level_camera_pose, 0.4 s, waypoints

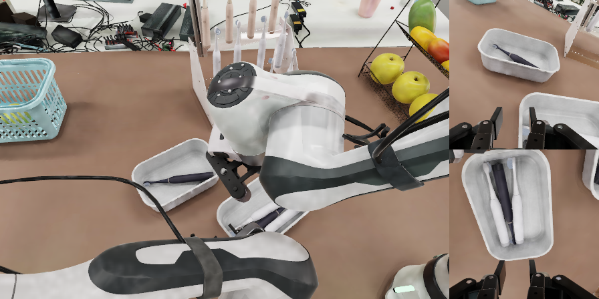R 115 571 345, 31 93 19, -51 0 86, 32. L 4 636 229, -36 59 72, 77 -26 59, 39. Camera 769, 0 80 59, 100 0 0
R529643336531593519449500586032 L501659307464559572577474559039

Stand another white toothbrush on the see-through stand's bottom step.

R531651337530594518448500585032 L503669309464559572577474559039
